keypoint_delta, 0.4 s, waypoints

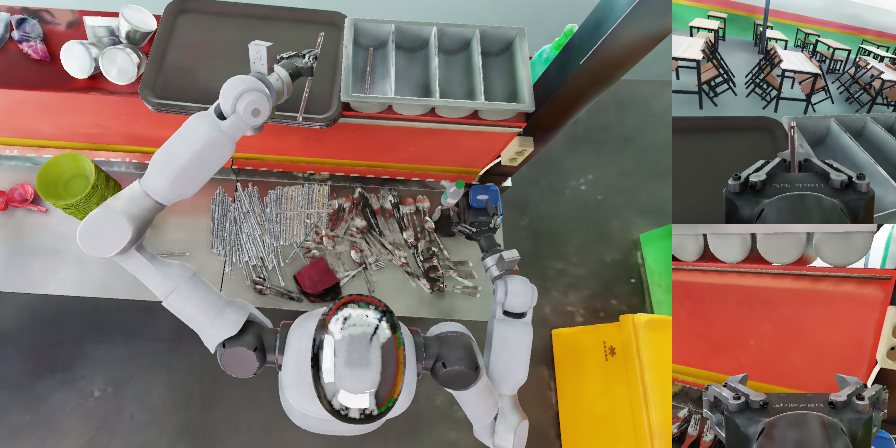R 397 1035 390, -21 25 95, 97 -3 23, 102. L -42 744 669, 43 42 80, 90 -19 -38, 8. Camera 1315, 1 95 30, 100 -1 0

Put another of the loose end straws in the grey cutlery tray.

L637482593474517506487513497
